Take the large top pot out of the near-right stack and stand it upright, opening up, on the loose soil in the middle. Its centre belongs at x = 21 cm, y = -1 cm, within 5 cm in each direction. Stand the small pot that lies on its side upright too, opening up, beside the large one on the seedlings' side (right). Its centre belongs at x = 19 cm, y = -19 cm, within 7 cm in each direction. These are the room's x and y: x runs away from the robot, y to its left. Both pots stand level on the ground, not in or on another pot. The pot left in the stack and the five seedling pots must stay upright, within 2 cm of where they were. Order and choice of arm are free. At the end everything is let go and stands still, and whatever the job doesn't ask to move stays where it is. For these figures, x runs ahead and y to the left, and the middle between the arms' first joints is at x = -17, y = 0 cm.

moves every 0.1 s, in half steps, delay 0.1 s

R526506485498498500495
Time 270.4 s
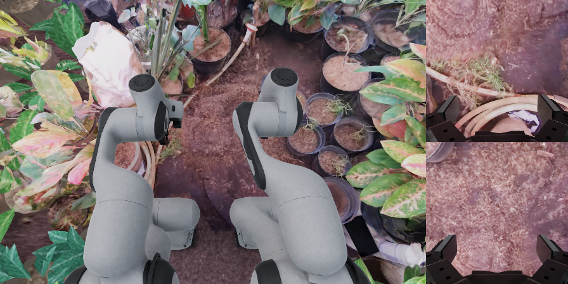C571 R544704337502600501499501400085e543620218 L451708332500600496500496400085e453620217

R549512469498494500495
R554514466498494500500
R569520453496492499494
R573522444496490499494
R581524435496490499500
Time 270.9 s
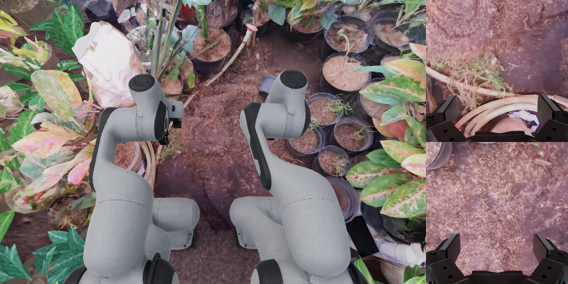C571 R553706334501600499502499400074e543621216 L451708332500600496500496400085e453620217

R563518444498492500500
R563518442498490500493
R566520440496490499493
R575524434496488499495
R561520445496490499500
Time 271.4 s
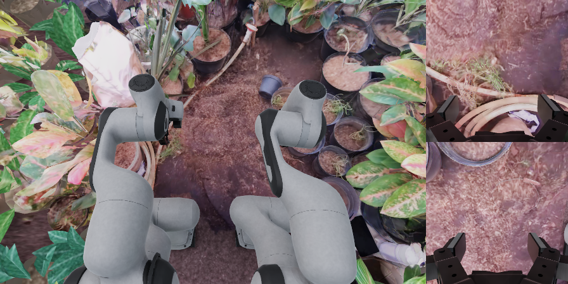C571 R566709326502600498506497400067e542623212 L451708332500600496500496400085e453620217

R561520443496490499493
R563520442496490499493
R575524436496488499495
R558520447498490502500
R559520445498490502493
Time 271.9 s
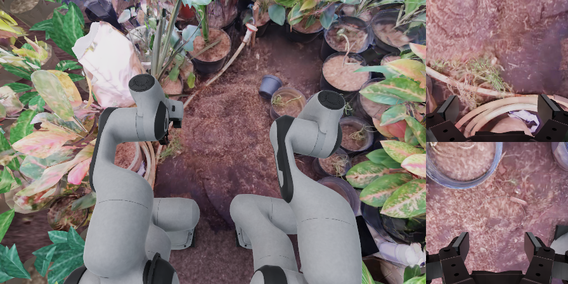C571 R580712318502600496511495401059e541625210 L451708332500600496500496400085e453620217

R561522443496490499493
R570524439496488499500
R556520448496490499500
R558522449498490502494
R562522450498490500494
